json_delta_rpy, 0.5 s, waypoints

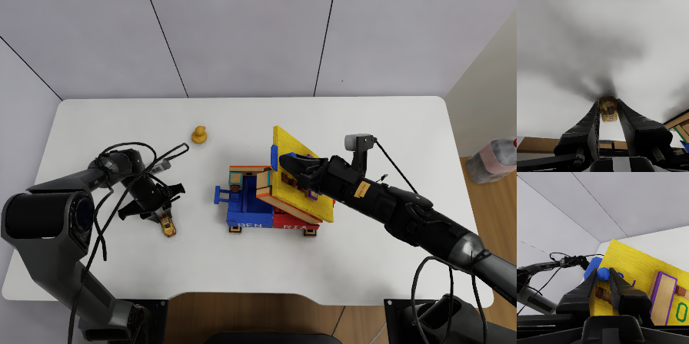R 278 -32 294, 56 79 -25, 41 -53 -74, 21. L 255 290 22, -23 -11 -97, 43 -90 0, 29. Camera 12 8 854, 40 3 -92, 0 -100 -4

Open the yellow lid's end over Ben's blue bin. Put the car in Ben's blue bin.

{"right": {"position": {"x": 1.7, "y": -1.7, "z": -3.2}, "rotation": {"roll": -0.1, "pitch": 1.1, "yaw": -0.9}, "grip": 0.00}, "left": {"position": {"x": 22.7, "y": -21.0, "z": 48.8}, "rotation": {"roll": -2.3, "pitch": -7.2, "yaw": -2.0}, "grip": 0.00}}
